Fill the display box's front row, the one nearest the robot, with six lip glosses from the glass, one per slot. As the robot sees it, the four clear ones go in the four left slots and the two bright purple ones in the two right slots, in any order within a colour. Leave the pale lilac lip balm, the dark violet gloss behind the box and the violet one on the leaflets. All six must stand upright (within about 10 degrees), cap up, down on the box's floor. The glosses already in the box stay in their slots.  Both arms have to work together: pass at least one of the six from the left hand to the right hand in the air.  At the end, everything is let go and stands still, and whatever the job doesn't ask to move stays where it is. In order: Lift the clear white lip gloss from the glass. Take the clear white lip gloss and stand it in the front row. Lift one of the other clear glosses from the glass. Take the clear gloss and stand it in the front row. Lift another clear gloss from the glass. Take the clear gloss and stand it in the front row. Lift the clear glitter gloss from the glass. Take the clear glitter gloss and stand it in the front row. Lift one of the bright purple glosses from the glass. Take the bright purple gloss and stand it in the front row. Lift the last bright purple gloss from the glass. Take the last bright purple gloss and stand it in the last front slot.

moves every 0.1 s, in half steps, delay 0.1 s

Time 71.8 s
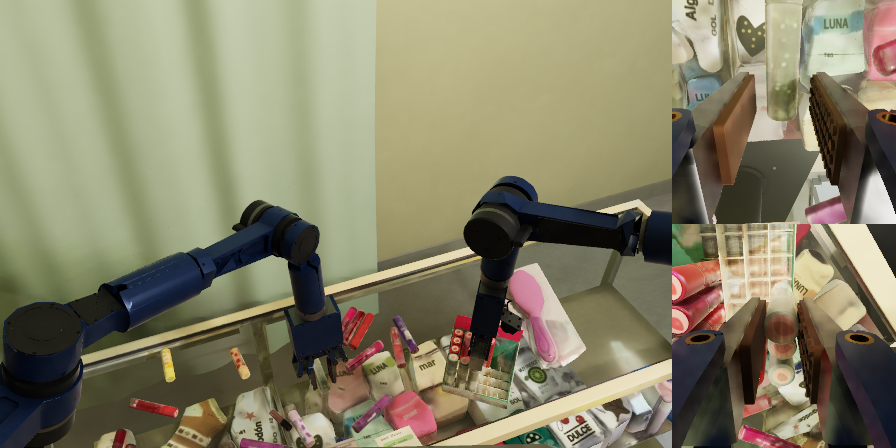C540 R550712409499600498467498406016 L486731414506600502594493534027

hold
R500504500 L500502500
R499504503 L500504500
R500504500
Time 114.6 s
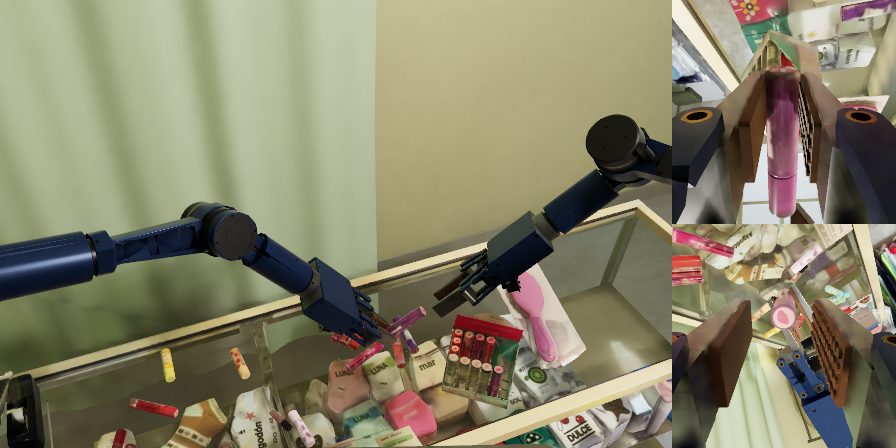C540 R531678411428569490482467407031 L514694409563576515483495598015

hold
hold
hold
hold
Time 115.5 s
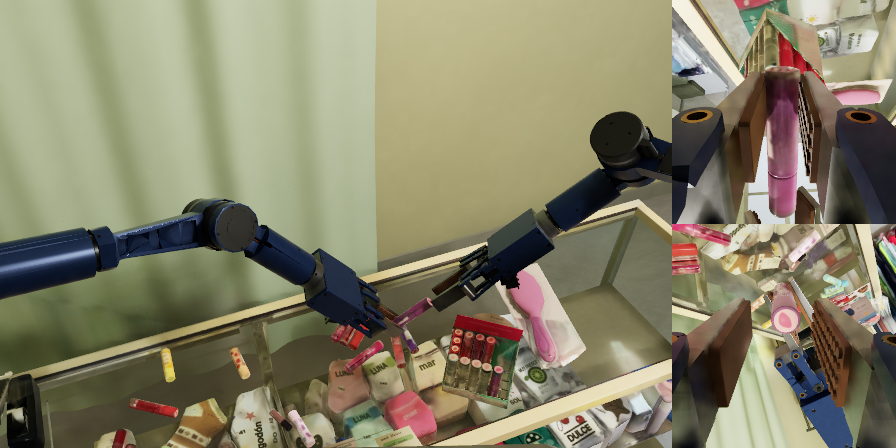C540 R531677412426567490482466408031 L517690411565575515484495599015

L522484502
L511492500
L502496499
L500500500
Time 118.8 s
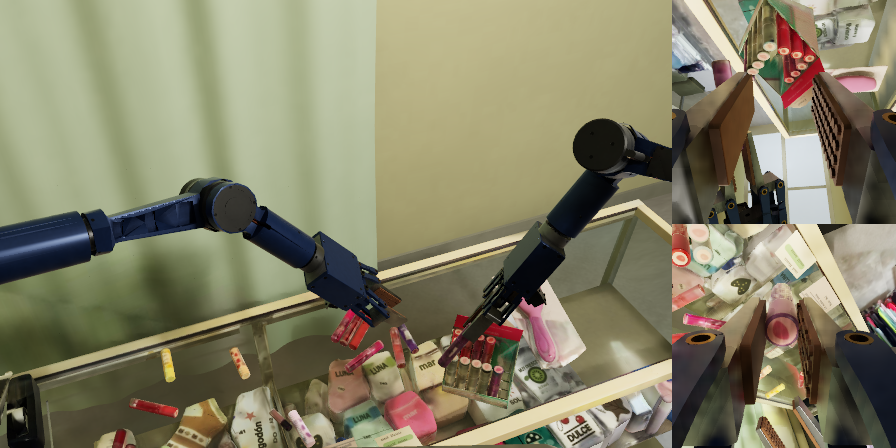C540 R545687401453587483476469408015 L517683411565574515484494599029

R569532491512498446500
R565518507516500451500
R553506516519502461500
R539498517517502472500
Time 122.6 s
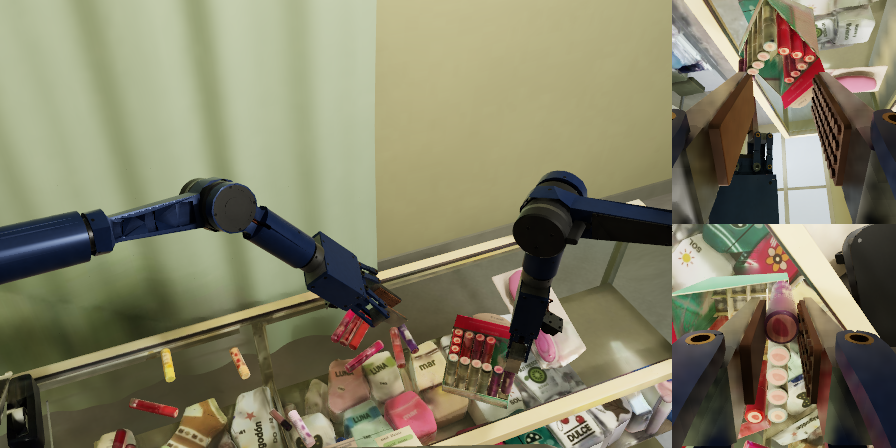C540 R563706403499600498467498406016 L517683411565574515484494599029

R501506502
hold
hold
hold
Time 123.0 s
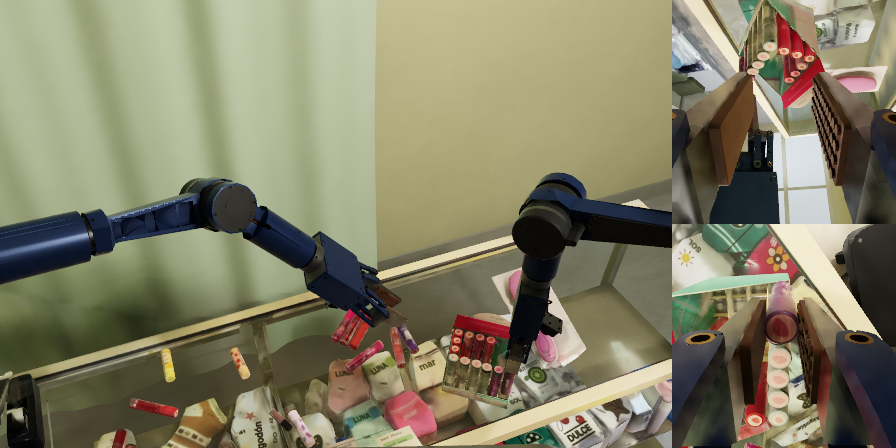C540 R563707403499600498467498406016 L517683411565574515484494599029

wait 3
R501502502
hold
R501504502
R501504502
hold
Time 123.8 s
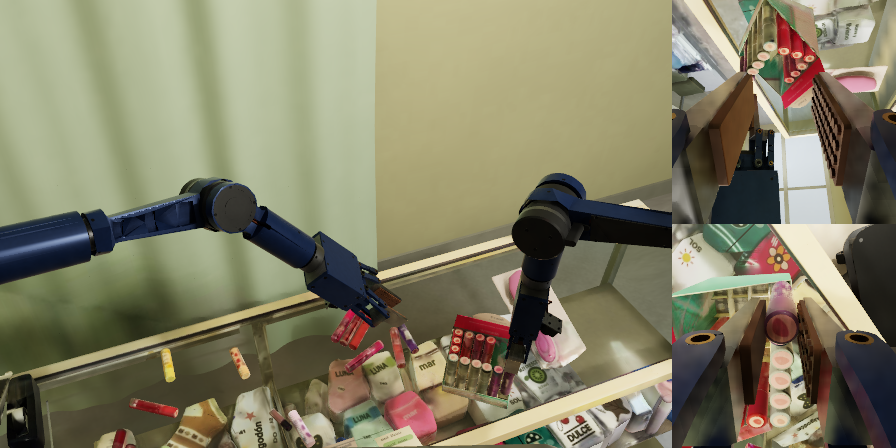C540 R563707404499600498467498406016 L517683411565574515484494599029

R501502502
R501504502
R500504500
R500504500
R500506500
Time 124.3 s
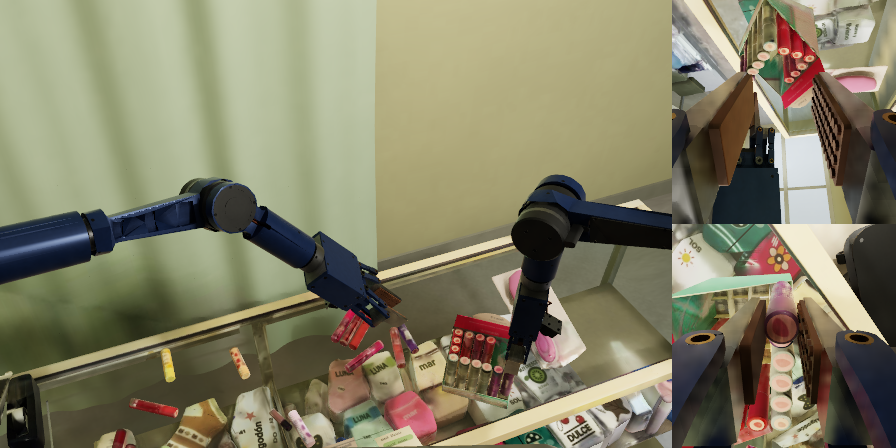C540 R563708404499600498467498406016 L517683411565574515484494599029

R500504500
R500504500
R501504502
R500504500
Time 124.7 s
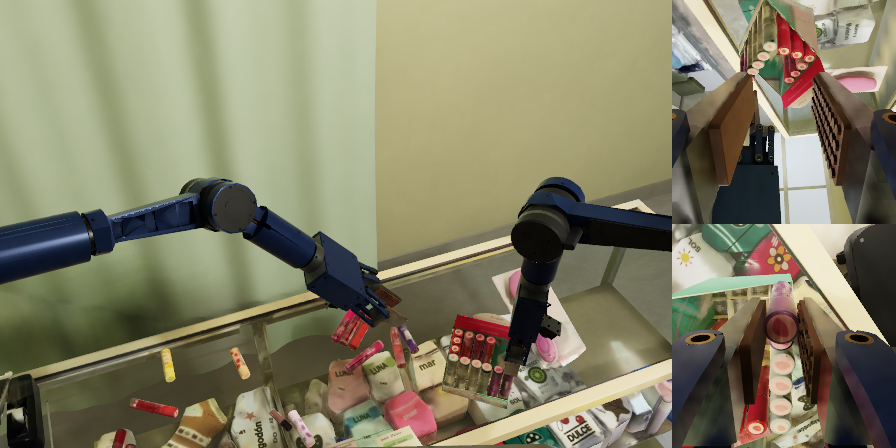C540 R563709404499600498467498406016 L517683411565574515484494599029

R500504500
R500506500
R500504500
R500504500
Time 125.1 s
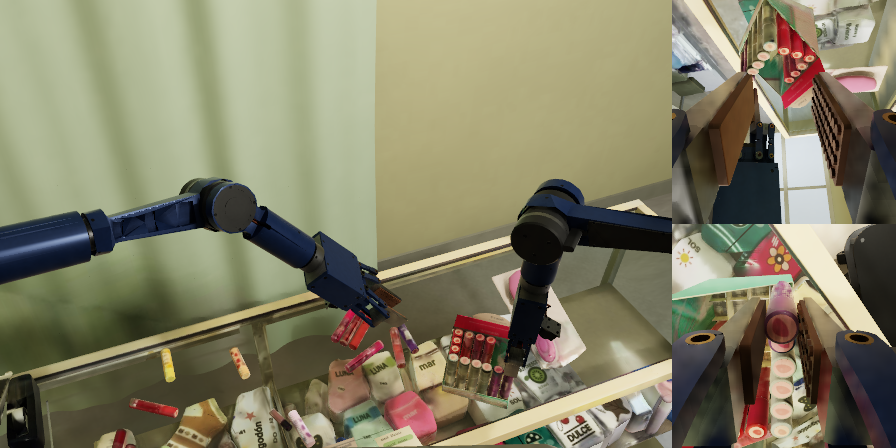C540 R564710404499600498467498406016 L517683411565574515484494599029

R500504500
R500504500
R500504500
R500506500
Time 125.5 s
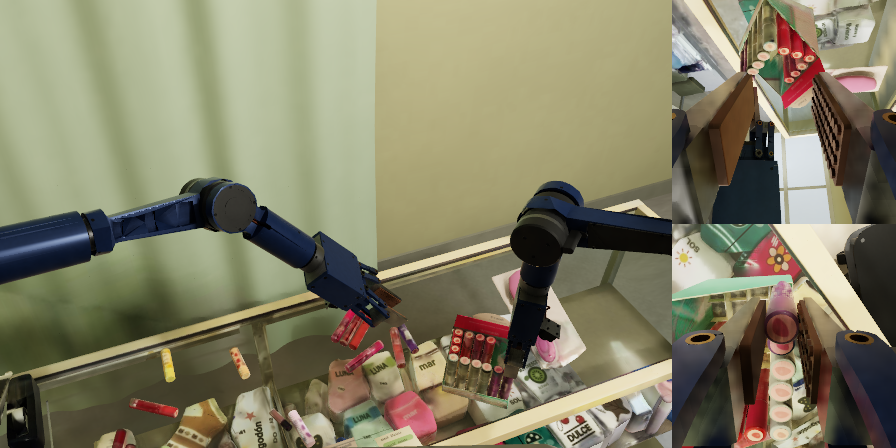C540 R563711404499600498467498406016 L517683411565574515484494599029

R500504500
R500504500
R501504502
R501504502
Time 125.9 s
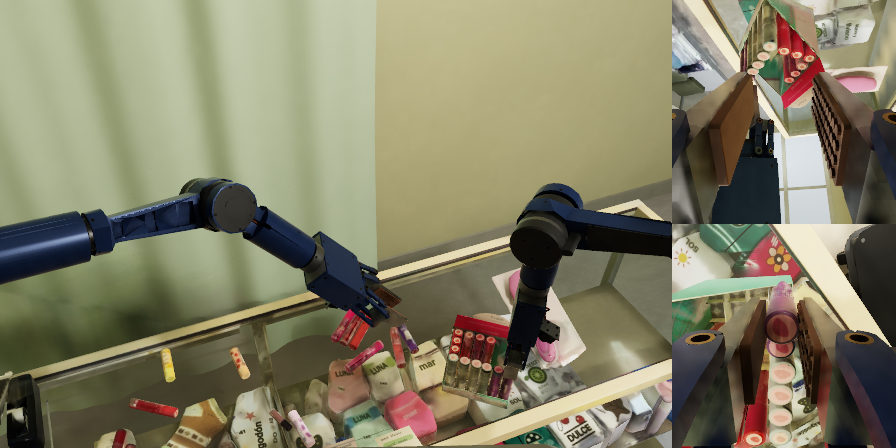C540 R563711404499600498467498406016 L517683411565574515484494599029

R500504500
R500504500
R500504500
R500504500
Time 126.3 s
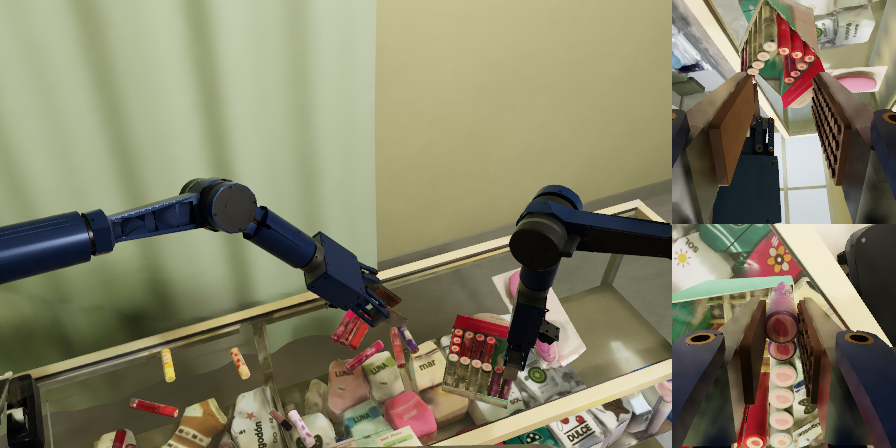C540 R563712404499600498467498406016 L517683411565574515484494599029

R500506500
R500504500
R500504500
R501504502
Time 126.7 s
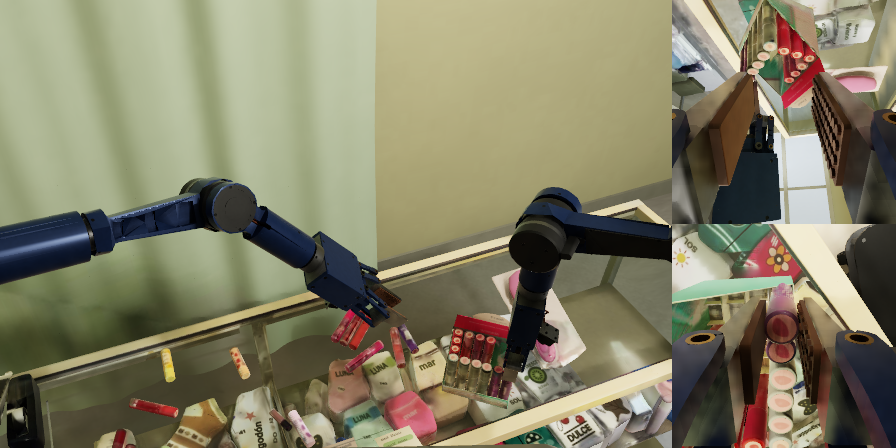C540 R563713404499600498467498406016 L517683411565574515484494599029

R501504502
R500504500
R500506500
R500504500
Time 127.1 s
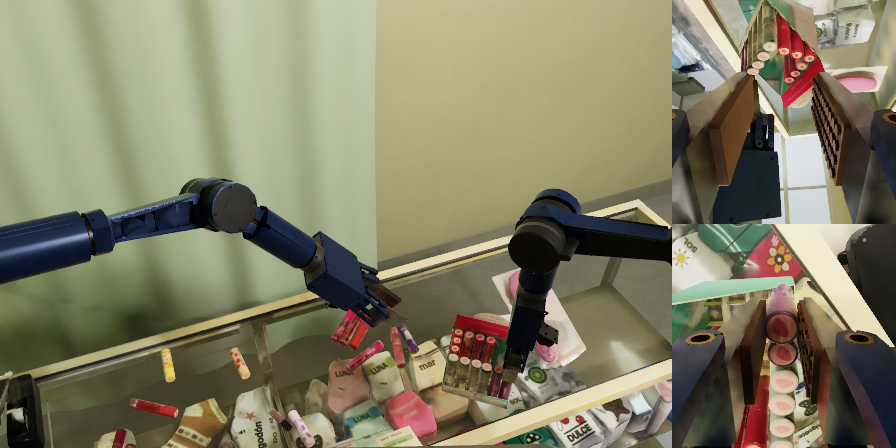C540 R563714404499600498467498406016 L517683411565574515484494599029

R500504500
R500504500
R500504500
hold
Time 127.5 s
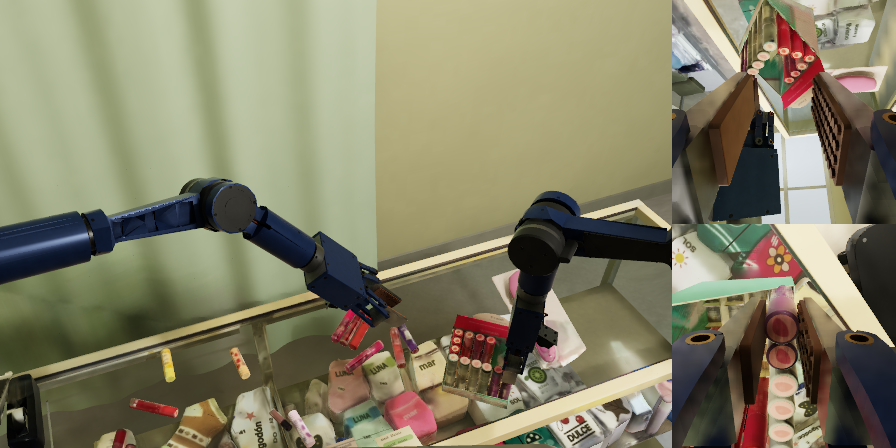C540 R563715404499600498467498406016 L517683411565574515484494599029

hold
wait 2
R500500500500500500517
R500500500500500500517
R500500500500500500513
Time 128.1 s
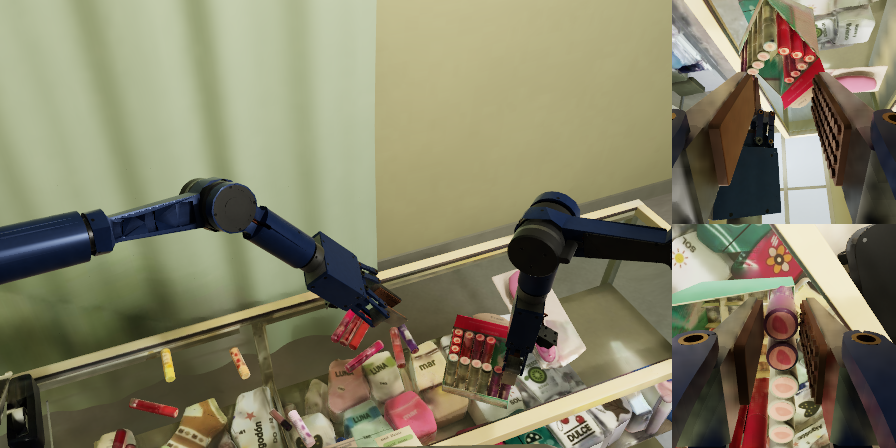C540 R563715404499600498467498406024 L517683411565574515484494599029

hold
hold
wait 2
R500490500
R500480500
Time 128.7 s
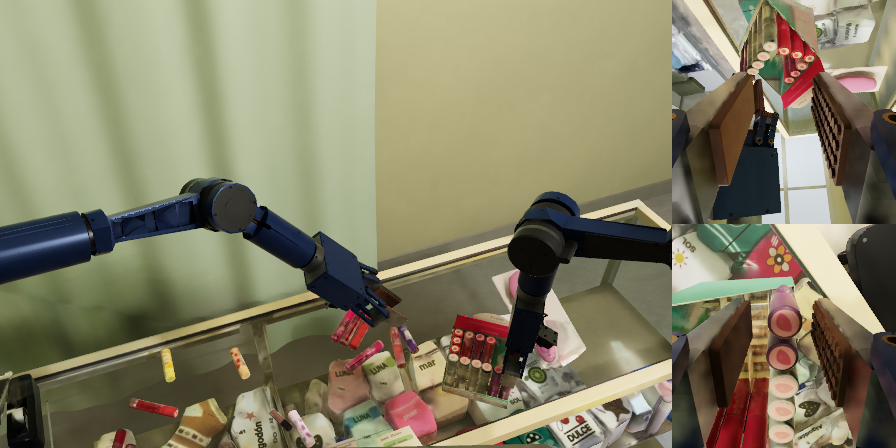C540 R563715404499600498467498406031 L517683411565574515484494599029

R500466500
R500456500
R496448491502500499540
R492446479502500499540
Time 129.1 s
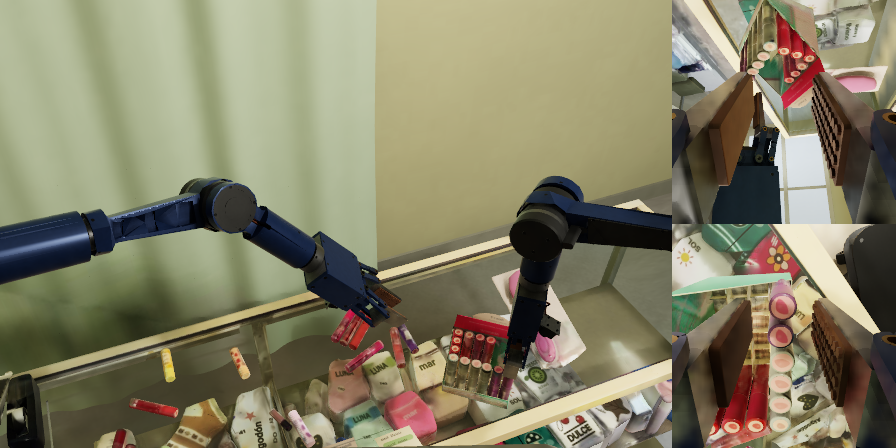C540 R563707404499600498467498406036 L517683411565574515484494599029

R491444476500500500533
R491444476500500500515
R491444476501500502505
R491444476
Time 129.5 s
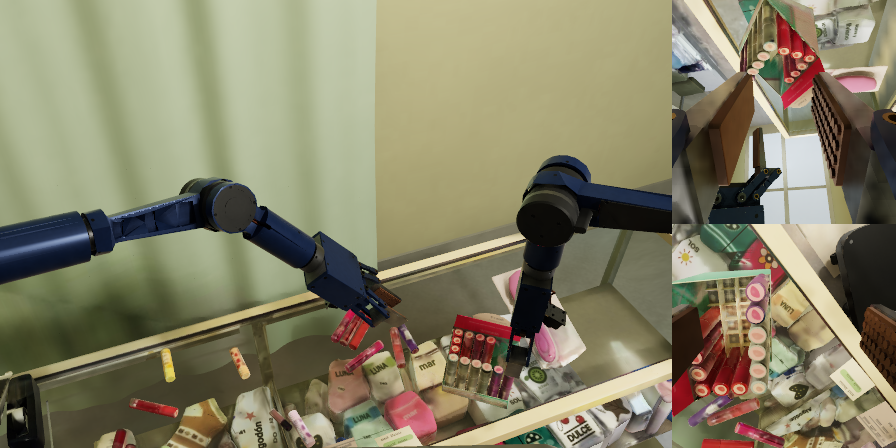C540 R561696398499600498467498406074 L517683411565574515484494599029

R495466487
R497490499
hold
hold
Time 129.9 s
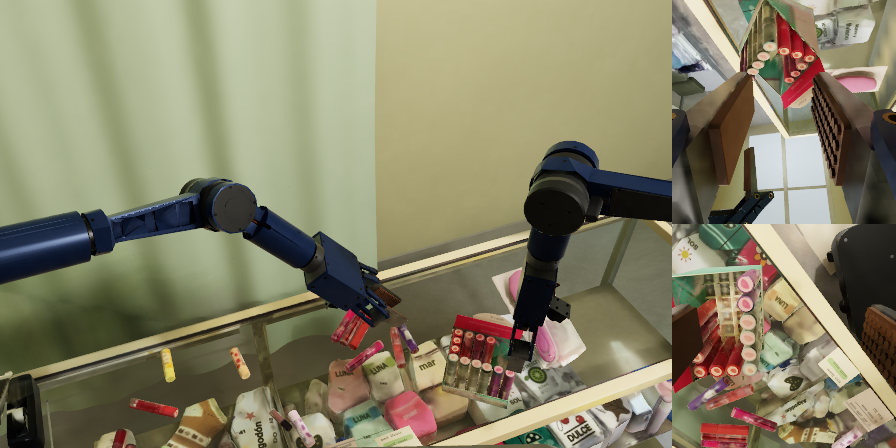C540 R560690396498600499467498406074 L517683411565574515484494599029

hold
hold
hold
hold
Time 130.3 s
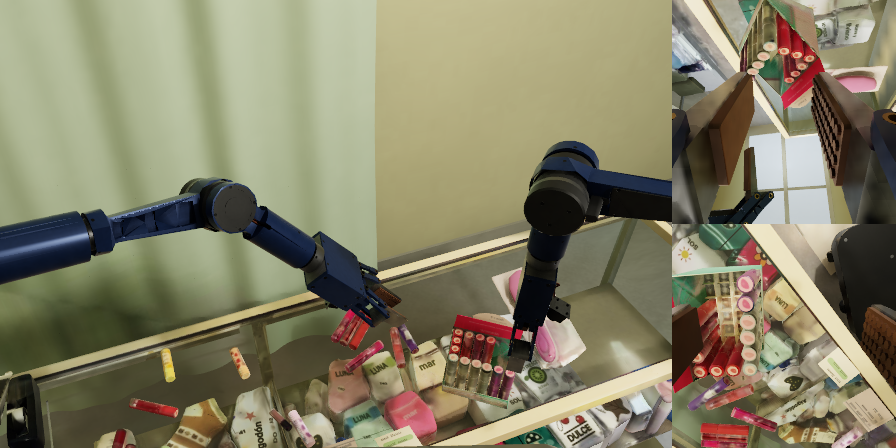C540 R560690396498600499467498406074 L517683411565574515484494599029

hold
hold
hold
hold
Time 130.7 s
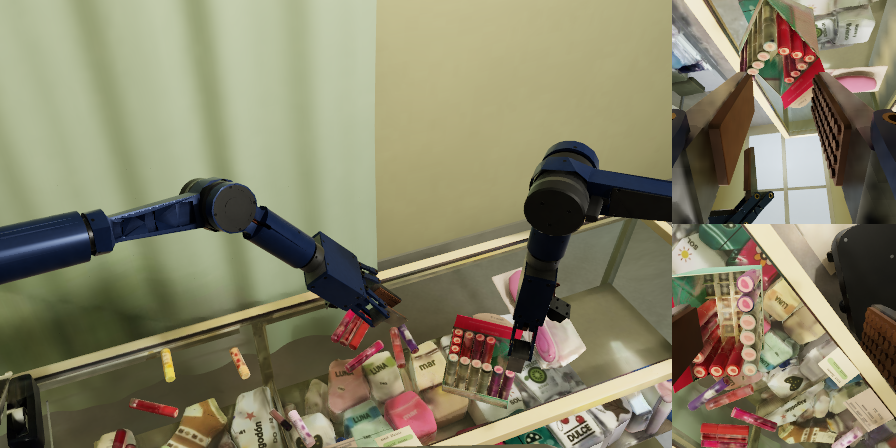C540 R560690396498600499467498406074 L517683411565574515484494599029

hold
hold
hold
hold
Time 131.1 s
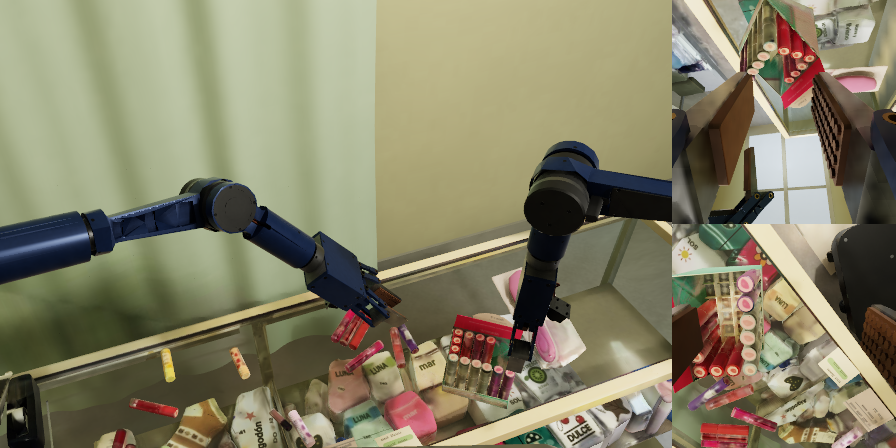C540 R560690396498600499467498406074 L517683411565574515484494599029

done
